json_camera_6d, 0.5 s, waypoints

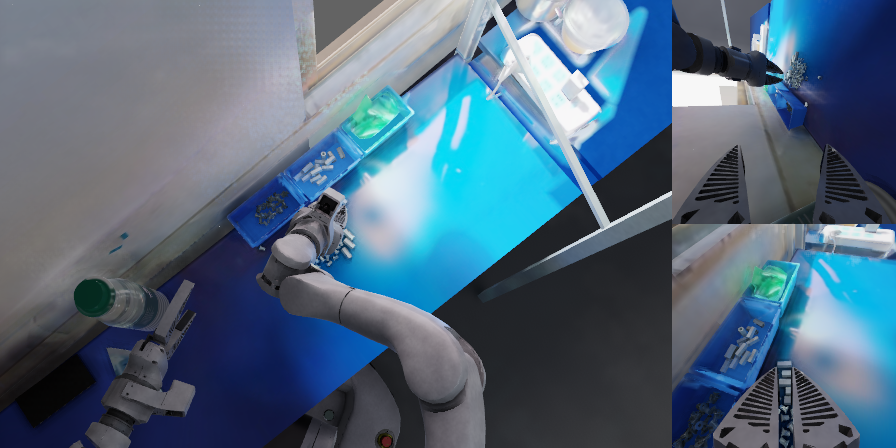R -1 -35 1390, 25 -32 91, 86 51 -6, 18. L -282 148 1241, 35 -76 54, -16 52 84, 119. Camera 1393, 0 -22 -98
{"right": {"position": [-0.001, -0.035, 1.390], "rotation": [0.446, -0.800, -0.401, 0.859, 0.509, -0.059], "gripper": 0.018}, "left": {"position": [-0.282, 0.148, 1.241], "rotation": [0.922, 0.381, -0.065, -0.158, 0.525, 0.837], "gripper": 0.119}}

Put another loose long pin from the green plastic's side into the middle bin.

{"right": {"position": [0.011, -0.050, 1.395], "rotation": [0.483, -0.835, -0.264, 0.865, 0.502, -0.004], "gripper": 0.032}, "left": {"position": [-0.282, 0.148, 1.241], "rotation": [0.922, 0.381, -0.065, -0.158, 0.525, 0.837], "gripper": 0.119}}
